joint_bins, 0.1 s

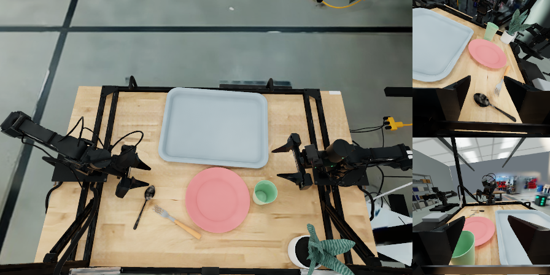R joints 6 0 1 -1 0 4, -25 -220 192, -10 99 -1, 99 10 -6, 80. L joints -21 25 14 -20 -12 -30, -59 228 131, -14 -85 -51, -94 -5 35, 62. Camera -305 26 1031, 40 -1 -91, 1 -100 1

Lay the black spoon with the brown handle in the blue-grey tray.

128 128 128 128 128 128 255 121 154 142 115 133 94 117
